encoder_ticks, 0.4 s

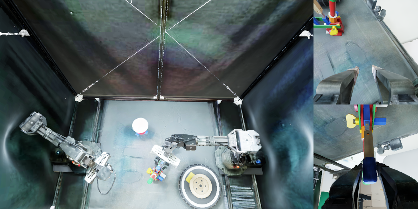R joints -3 8 0 29 66 111, -84 -1 208, -43 29 -85, -53 -85 -2, 22. L joints -31 -43 43 1 57 0, -120 252 223, -27 -47 -84, -86 51 -1, 22. Camera -213 27 1238, 44 -1 -90, 1 -100 2
2013,2140,2046,2378,2800,3315,22,1699,1561,2533,2064,2700,2045,22

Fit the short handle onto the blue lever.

2010,2142,2054,2379,2793,3311,0,1699,1561,2533,2064,2700,2045,23
